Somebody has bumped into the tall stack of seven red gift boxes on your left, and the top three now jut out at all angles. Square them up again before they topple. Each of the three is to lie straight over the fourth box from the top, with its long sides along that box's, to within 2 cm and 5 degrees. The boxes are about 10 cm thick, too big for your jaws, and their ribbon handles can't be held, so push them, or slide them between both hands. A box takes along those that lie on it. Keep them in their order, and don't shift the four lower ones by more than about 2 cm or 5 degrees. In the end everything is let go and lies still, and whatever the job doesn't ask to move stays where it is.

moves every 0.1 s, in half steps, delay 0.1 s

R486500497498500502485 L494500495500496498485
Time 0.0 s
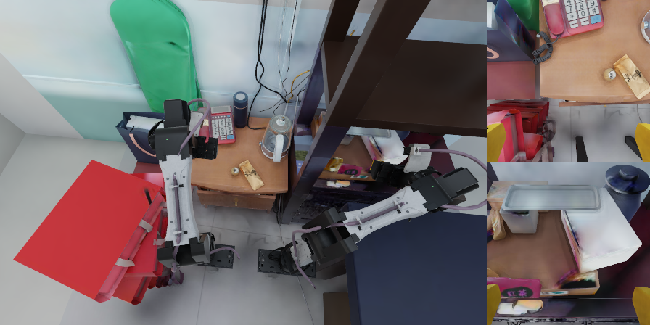C562 R619667341509555583599500490094 L465667354504587549599501490094

R471498494498500504485 L487500491500494498485
R443496489497500510479 L474498482500488496479
R418488485497502512486 L466498473499482492486
R414478485499502508493 L467496471501482492494
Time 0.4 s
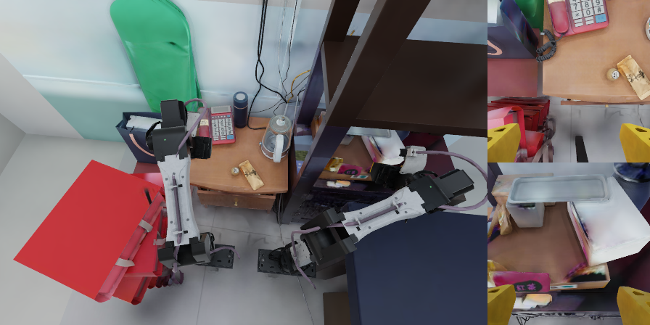C562 R614669340506558581599505489069 L462667353502588548600501494069

R412476485499502508485 L471494468503484492485
R412486483497502512485 L473492468505484490485
R410492484497502514493 L473494466503484490493
R410492484497502512486 L475494468503484490486
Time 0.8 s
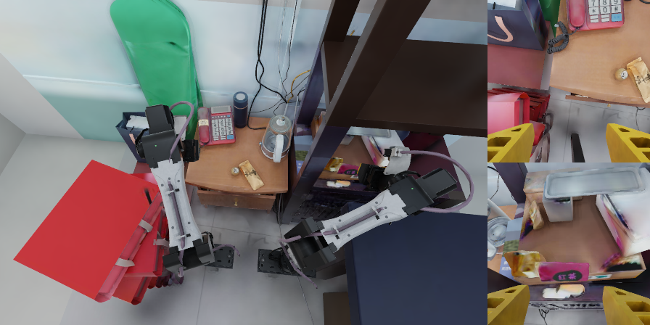C562 R598667337501560580599512489051 L454667348499587548600497507052

R408492482497502512486 L477496470505484492486
R408492482495502514493 L477494470505484492493
R437494487497502510500 L488494477505490494500
R439496487497502510485 L488494479505490494485
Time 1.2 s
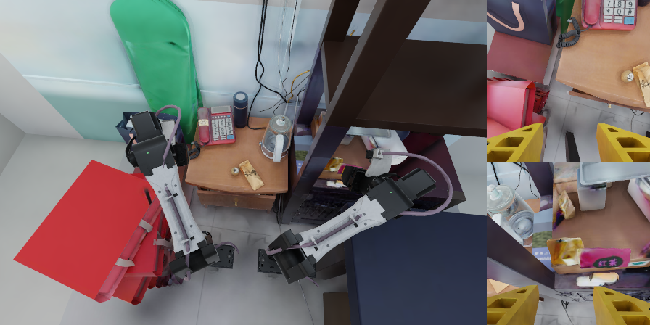C562 R584665334497562579598517490038 L449667344497587549598494518038

R430502484495500514485 L486496475505488492485
R414502481495500514493 L480496472505486492493
R437496487499500508500 L488496479503490494500
R435498485497500510486 L488494479505492494486
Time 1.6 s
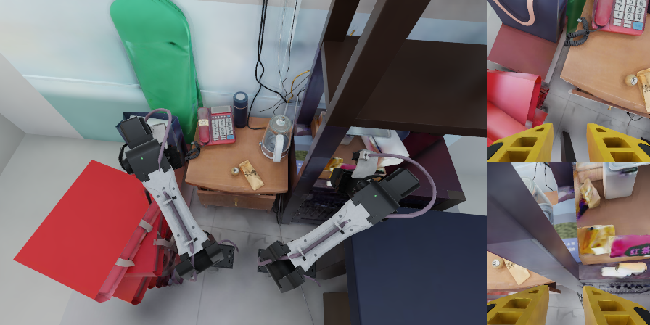C562 R574666333492563577597523491023 L445667342495587549596491525023

R429504486493498517486 L484496475505488494486
R422506485491496517493 L482494473505486494494
R420502483493494517490 L481494469507484493490
R416504481491494517491 L475494466507482493490
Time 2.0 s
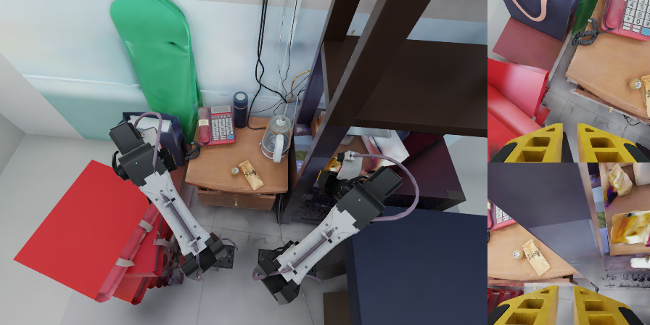C562 R562666331485565574596529494005 L441667338493587550593488534005

R443504487493498515500 L486496475507488493500
R447504486491498515500 L486496475507488493500
R441506485489494515500 L482496471507484493500
R430508484487490517500 L473494466509480493500
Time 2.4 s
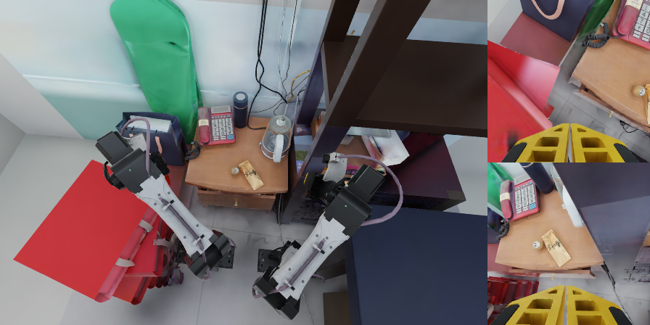C562 R550666329476566571594535499000 L436667334490586550588485544000

R432508482487490517500 L475494464509478493500
R438508481487492517500 L475496464509478493500
R440508483487492517500 L475496466511478493500
R443508487485490515500 L475496466511480493500
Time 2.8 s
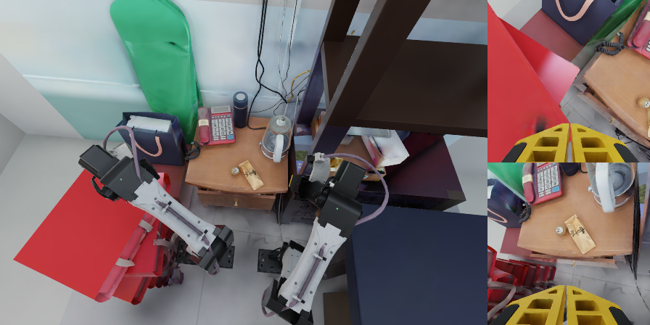C562 R539667327464568564590542506000 L429666327484585550580481557000

R445506489485490515500 L475494466511480493500
R447506492485490515500 L473494466513480493500
R448506496483490515500 L471494466514478495500
R446508503483488513500 L469496467514478495500
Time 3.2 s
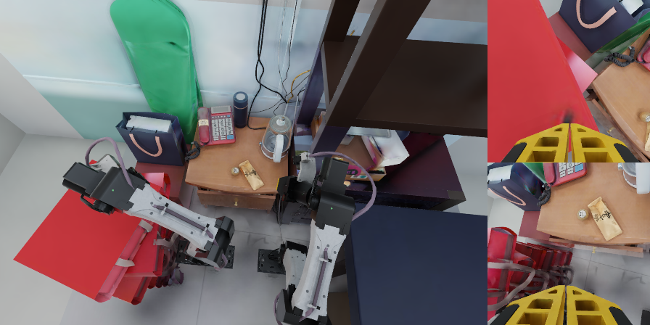C562 R527668324451569553585551513000 L422666319478583551568475570000

R445508509481488514500 L469498467513478493500
R443510511479488514500 L465500465515478493500
R439510513479486514500 L465500463515478493500
R433508514479486514500 L465498461516478495500
